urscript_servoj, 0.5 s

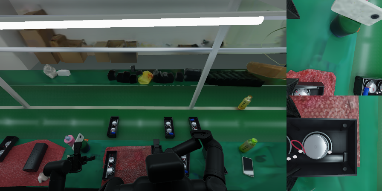R joints 102 -151 -63 -124 -142 -20 -73, 291 -27 56, 18 -1 -98, -4 -100 0, 92. L joints 42 54 60 -120 91 83 21, 287 528 175, 42 5 -91, 11 -99 0, 108. Camera -75 70 1246, 69 0 -73, -3 -100 -3
servoj([1.7880, -2.6391, -1.1003, -2.1713, -2.4793, -0.3538, -1.2695]) # right
rq_move(37) # right
servoj([0.7264, 0.9399, 1.0495, -2.0868, 1.5905, 1.4528, 0.3590]) # left
rq_move(0) # left

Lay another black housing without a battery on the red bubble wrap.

servoj([1.8179, -2.6798, -1.0565, -2.0984, -2.4644, -0.3612, -1.2161]) # right
rq_move(57) # right
